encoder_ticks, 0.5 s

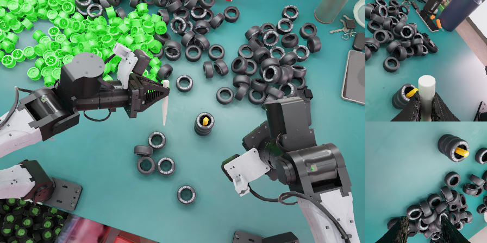R joints 29 68 74 -74 -4 -114, 210 -182 217, 29 23 -93, 55 76 36, 31. L joints -34 66 48 -5 24 -26, 269 41 240, 46 -81 -38, -60 -59 54, 11. Camera 9 -75 936, 28 8 -96, 27 -96 0
2372,2818,2885,1201,2007,747,31,1659,2803,2592,1986,2318,1755,11

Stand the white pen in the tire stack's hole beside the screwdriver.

2372,2818,2885,1201,2007,747,32,1643,2895,2521,2345,2432,1972,0
